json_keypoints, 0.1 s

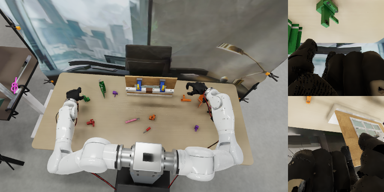R 531 -270 231, -6 69 -72, -100 -2 6, 28, tips -24 -132 204, -18 -165 198, -21 -125 110, -6 -125 109, 8 -117 98. L 490 513 143, 46 -37 -81, 78 61 16, 32, tips -18 123 206, -6 163 200, -19 123 108, -9 124 93, 8 116 92. Camera -135 20 1262, 50 2 -86, 7 -100 2
{"right": {"points": [538.2, -353.0, 317.9, 555.3, -269.6, 230.0, 507.5, -270.4, 232.9], "thumb": [-23.7, -132.5, 204.0], "index": [-18.1, -164.9, 197.7], "middle": [-20.9, -124.8, 110.4], "ring": [-5.8, -125.0, 109.3], "little": [8.2, -117.3, 98.2]}, "left": {"points": [435.5, 557.6, 240.2, 510.5, 529.1, 147.3, 470.0, 497.4, 138.9], "thumb": [-17.6, 123.2, 206.1], "index": [-6.0, 162.8, 199.6], "middle": [-19.3, 123.1, 108.1], "ring": [-9.1, 124.0, 93.5], "little": [7.5, 115.6, 92.4]}}

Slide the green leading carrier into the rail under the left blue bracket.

{"right": {"points": [538.3, -352.8, 317.8, 556.7, -269.5, 229.7, 505.9, -270.4, 232.9], "index": [-17.6, -164.1, 197.3], "little": [8.1, -117.4, 98.1]}, "left": {"points": [438.8, 592.4, 189.1, 516.3, 553.8, 101.6, 475.6, 516.9, 99.1], "thumb": [-17.1, 123.6, 206.0], "index": [-5.9, 162.7, 199.5]}}
